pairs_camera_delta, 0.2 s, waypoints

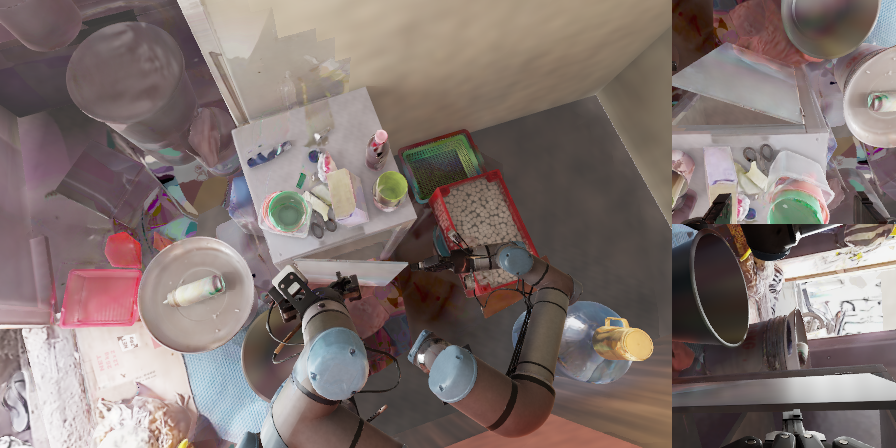R 243 133 1243, -97 15 19, -23 -34 -91, 0. L -40 118 794, -14 -20 97, -96 28 -8, 88. Camera 1705, 0 -26 -96

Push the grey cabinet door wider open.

R: position x=-5 y=-10 z=-8 rotation rx=+1.0 ry=-0.6 rz=+0.8 grip=+1
